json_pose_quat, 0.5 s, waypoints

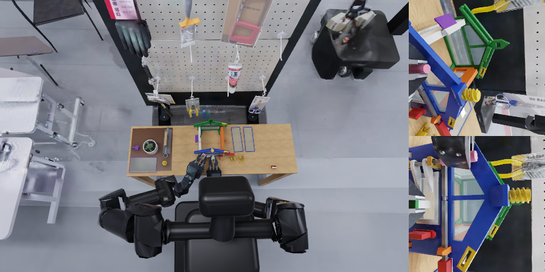R 333 -8 101, 97 0 -24, 0 -100 -2, 10. L 339 49 166, 81 -48 -33, -51 -86 0, 11. Camera 63 48 1354, 32 -1 -95, -3 -100 0
{"right": {"position": [0.333, -0.008, 0.101], "rotation": [0.006, -0.787, 0.007, -0.616], "gripper": 0.010}, "left": {"position": [0.339, 0.049, 0.166], "rotation": [0.152, 0.788, -0.213, 0.557], "gripper": 0.011}}

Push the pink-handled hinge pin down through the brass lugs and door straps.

{"right": {"position": [0.335, -0.009, 0.101], "rotation": [0.014, -0.787, -0.004, -0.616], "gripper": 0.000}, "left": {"position": [0.339, 0.048, 0.152], "rotation": [0.153, 0.789, -0.214, 0.555], "gripper": 0.000}}
